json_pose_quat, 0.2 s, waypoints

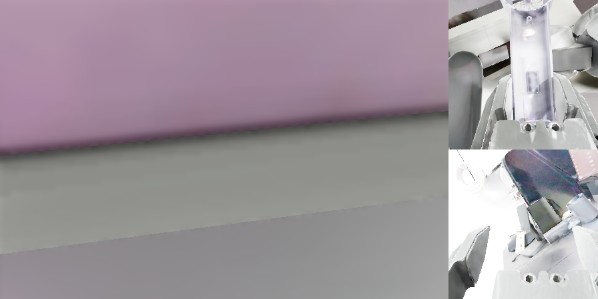R 243 90 140, 40 85 34, 82 -17 -55, 82. L -30 187 33, 72 -30 -63, -39 -92 -1, 38. Camera 636 -47 394, -82 19 -54, 23 97 0
{"right": {"position": [0.243, 0.090, 0.140], "rotation": [0.629, -0.558, -0.143, -0.522], "gripper": 0.082}, "left": {"position": [-0.030, 0.187, 0.033], "rotation": [0.084, 0.883, -0.183, 0.424], "gripper": 0.038}}

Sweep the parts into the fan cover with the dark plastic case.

{"right": {"gripper": 0.084}, "left": {"position": [-0.035, 0.185, 0.032], "rotation": [0.086, 0.888, -0.179, 0.416], "gripper": 0.000}}
